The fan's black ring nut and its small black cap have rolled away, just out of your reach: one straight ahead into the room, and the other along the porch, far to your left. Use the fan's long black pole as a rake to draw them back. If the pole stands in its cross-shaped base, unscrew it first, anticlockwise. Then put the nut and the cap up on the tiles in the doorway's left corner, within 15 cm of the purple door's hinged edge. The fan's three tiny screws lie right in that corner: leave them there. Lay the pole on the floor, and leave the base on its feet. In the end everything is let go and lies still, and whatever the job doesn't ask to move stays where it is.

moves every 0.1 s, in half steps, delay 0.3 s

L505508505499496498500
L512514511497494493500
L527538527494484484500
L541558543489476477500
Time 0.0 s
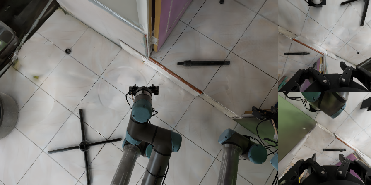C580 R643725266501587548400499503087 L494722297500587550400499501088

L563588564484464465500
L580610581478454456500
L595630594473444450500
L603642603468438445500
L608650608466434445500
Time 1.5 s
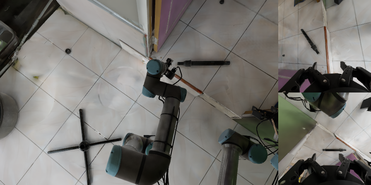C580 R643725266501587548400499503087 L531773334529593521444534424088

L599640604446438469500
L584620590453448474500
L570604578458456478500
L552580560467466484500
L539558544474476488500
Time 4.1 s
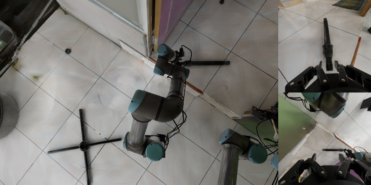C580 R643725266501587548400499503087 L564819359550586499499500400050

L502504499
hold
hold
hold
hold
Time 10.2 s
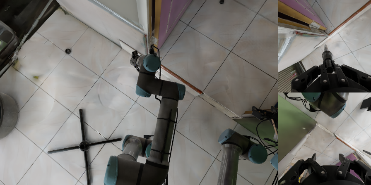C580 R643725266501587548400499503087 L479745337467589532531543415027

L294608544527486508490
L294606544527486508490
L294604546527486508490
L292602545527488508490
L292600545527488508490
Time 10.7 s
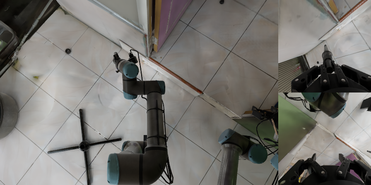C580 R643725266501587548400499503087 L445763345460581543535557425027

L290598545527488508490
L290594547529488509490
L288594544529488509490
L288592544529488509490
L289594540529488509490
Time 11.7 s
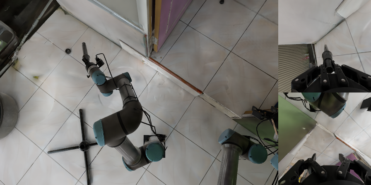C580 R643725266501587548400499503087 L382791359447563558538578450027

L380574513511496505490
L412560508507498504490
L446542504
L469526503
L484516500
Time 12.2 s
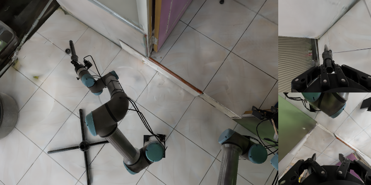C580 R643725266501587548400499503087 L356804363443555561537584460027

L492510500
L496506501
L498504500
hold
hold
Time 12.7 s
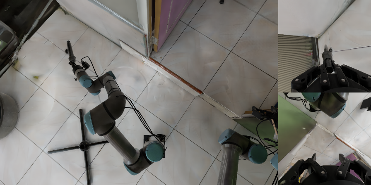C580 R643725266501587548400499503087 L351808363442553562536585461027

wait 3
L493506496
L483512494
L460526486
L441536480
L430548475
L426554474
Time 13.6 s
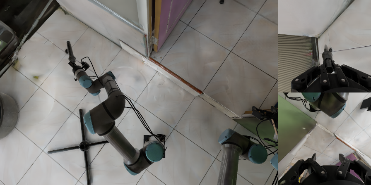C580 R643725266501587548400499503087 L350809363442553562536585461027

L438560477
L451562482
L468562488
L481562493
L490556498
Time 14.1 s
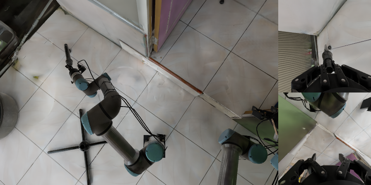C580 R643725266501587548400499503087 L341816360442553562536585461027

L494550499
L506538491500498498490
L514526483501496496490
L530518468507490487490
L543516457511484480490
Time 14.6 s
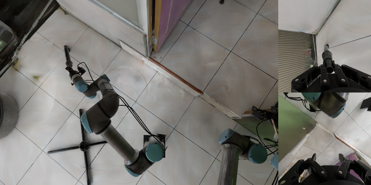C580 R643725266501587548400499503087 L337824359442553562536585461027

L562514447523472462490
L576516440533460448490
L588514441542448434490
L598512443549438423490
L599500454549428415490
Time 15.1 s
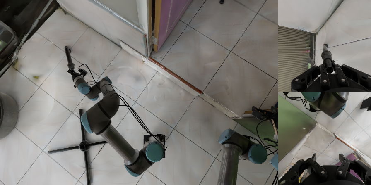C580 R643725266501587548400499503087 L342827354442554561545584469027

L601490462548422409490
L600474476545416406490
L599460489542412403490
L594440502533410405490
L592426512527408406490
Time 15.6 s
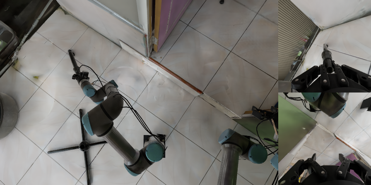C580 R643725266501587548400499503087 L356828346446562557579561508027

L579416515514416417490
L568410516503426425490
L554406507488446440490
L542404498476464447490
L533400489464480452490
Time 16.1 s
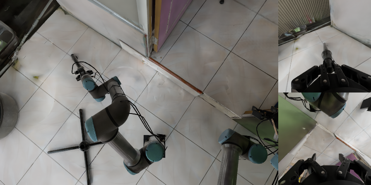C580 R643725266501587548400499503087 L369820346457578546583514553027

L529398482458490453490
L526404475457494457490
L526412469456498459490
L525430471465498467490
L523448473473500475490
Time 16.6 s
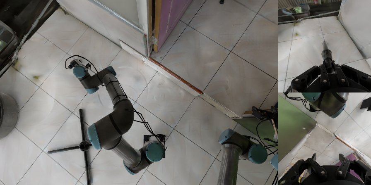C580 R643725266501587548400499503087 L375806347474593528574500568027

L517454479481500483490
L511458486490500489490
L506438491497500497490
L503418497501500502490
L500394498514500511490
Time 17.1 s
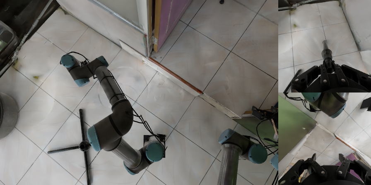C580 R643725266501587548400499503087 L379796343490599511573500568027

L500380500522500522490
L500382502527500525490
L501390502530500528490
L501412502525500524490
L502432500520500519490
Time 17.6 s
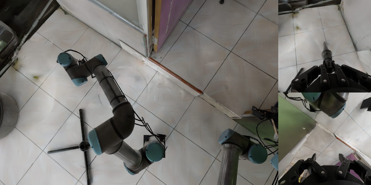C580 R643725266501587548400499503087 L379784342487598514573500568027

L502454500513500513490
L502472500508500508490
L502482500505500503490
L502490500
L502494499
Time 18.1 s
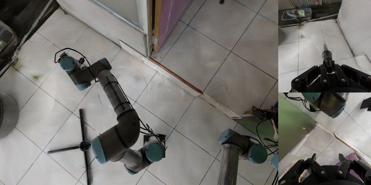C580 R643725266501587548400499503087 L379772343476594526573500568027

L502496499
L500496498
hold
hold
hold
